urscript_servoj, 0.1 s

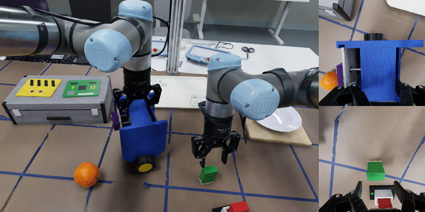R joints 106 -84 117 -109 -91 0, 351 -135 103, -25 -8 -96, 28 -96 0, 67. L joints -106 -96 -106 -68 91 -34, 453 110 189, -1 1 -100, 33 -94 -1, 61. Camera -30 24 642, 76 3 -65, 7 -100 4
servoj([1.8582, -1.4627, 2.0376, -1.9043, -1.5881, -0.0059]) # right
rq_move(59) # right
servoj([-1.8503, -1.6711, -1.8452, -1.1934, 1.5875, -0.5977]) # left
rq_move(76) # left

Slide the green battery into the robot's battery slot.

servoj([1.8636, -1.4499, 2.0252, -1.9057, -1.5872, -0.0009]) # right
rq_move(58) # right
rq_move(194) # left
